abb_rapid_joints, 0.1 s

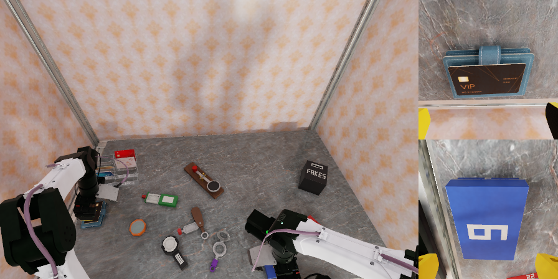R joints 45 71 41 -70 8 -47, 113 -222 69, -3 -21 -98, 100 5 -4, 78. L joints 16 110 83 -62 -15 100, 341 428 84, -4 25 -97, -100 -7 3, 92. Camera -49 8 800, 69 -3 -72, -6 -100 -1
T_ROB_R: MoveAbsJ [45.0,70.9,41.3,-69.6,7.9,-46.9], vmax, fine, tool0;
T_ROB_R: g_MoveTo 78.1;
T_ROB_L: MoveAbsJ [16.5,110.0,83.5,-62.4,-14.5,99.9], vmax, fine, tool0;
T_ROB_L: g_MoveTo 92.5;

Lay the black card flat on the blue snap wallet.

T_ROB_R: g_MoveTo 78.9;
T_ROB_L: MoveAbsJ [16.5,107.6,84.4,-64.4,-14.5,100.1], vmax, fine, tool0;
T_ROB_L: g_MoveTo 93.0;
